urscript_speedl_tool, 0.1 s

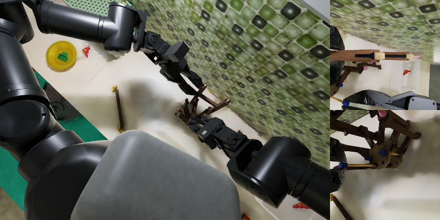R 104 658 65, -33 87 38, -76 0 -66, 9. L 126 632 168, 71 50 -49, -57 0 -82, 16. Camera 851, 0 99 15, 100 0 0

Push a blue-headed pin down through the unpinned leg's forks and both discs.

speedl(in_tool([0.038, 0.005, 0.064, 0.00, 0.00, 0.00]), a=5) # right
rq_move(255) # right
speedl(in_tool([0.000, 0.000, 0.000, 0.00, 0.00, 0.00]), a=5) # left
rq_move(255) # left
